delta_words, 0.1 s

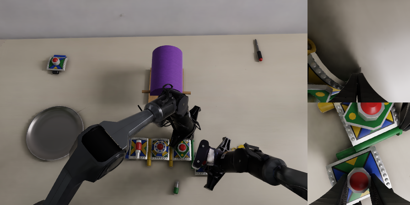R 148 835 175, -29 94 17, 43 -3 90, 26. L 101 855 270, 29 94 -18, 56 -1 83, 0. Camera 872, -2 90 43, 100 3 0

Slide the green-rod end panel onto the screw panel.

R up 4 away 21 tipaway 2 cw 1 close 26 L left 1 down 3 near 9 tipnear 1 tipleft 1
